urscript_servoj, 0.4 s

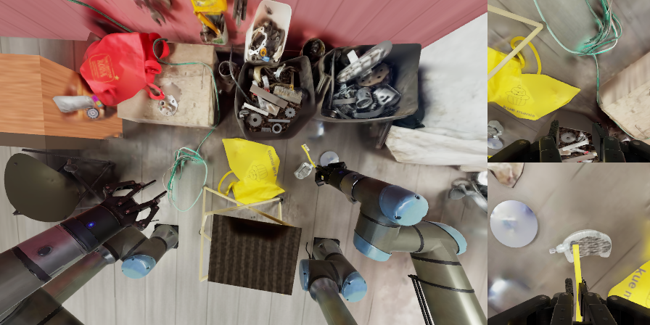R joints 91 -88 116 -126 -84 -38, 487 -294 167, 13 11 -99, -65 76 0, 8. L joints 49 -113 112 -118 -92 5, 415 276 386, 34 -32 -88, 71 70 1, 40. Camera 548 17 767, -10 3 -100, 7 -100 -3
servoj([1.5941, -1.5443, 2.0316, -2.2026, -1.4670, -0.6633]) # right
rq_move(230) # right
servoj([0.8635, -1.9736, 1.9553, -2.0520, -1.6105, 0.0891]) # left
rq_move(138) # left

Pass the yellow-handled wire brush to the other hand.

servoj([1.6695, -1.6684, 1.9955, -2.0195, -1.4376, -0.9041]) # right
rq_move(255) # right
servoj([0.7705, -1.6749, 1.7825, -2.1265, -1.7689, 0.4228]) # left
rq_move(139) # left
